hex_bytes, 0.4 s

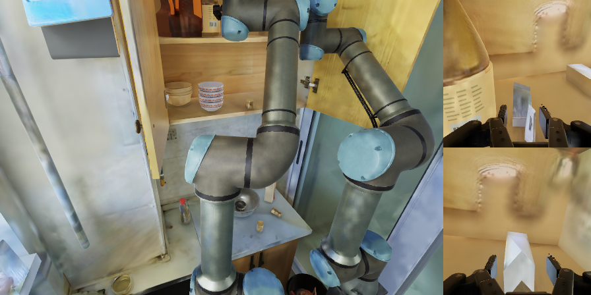R 232 -23 1032, -18 14 97, 97 -15 20, 66. L 38 -27 958, -1 36 93, 100 0 1, 44. Camera 1055, 0 49 87, 100 0 0

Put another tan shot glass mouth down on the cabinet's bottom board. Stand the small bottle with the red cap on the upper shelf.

7E87F57138288097793F47CF8017348267F17F77F6
